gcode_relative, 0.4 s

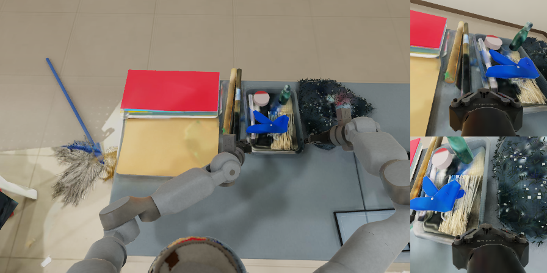R 616 -380 27, 30 37 -88, 16 -93 -34, 0. L 617 -151 33, 69 -31 -66, -15 -95 29, 0. Camera -9 -12 1253, 46 2 -89, 3 -100 0

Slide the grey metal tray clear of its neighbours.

T1 G91 G1 X-34.1 Y1.8 Z0.2 A-0.4 B0.0 C-1.1 S0.0
T2 G91 G1 X-29.1 Y3.2 Z-0.8 A0.1 B0.0 C-1.2 S0.0
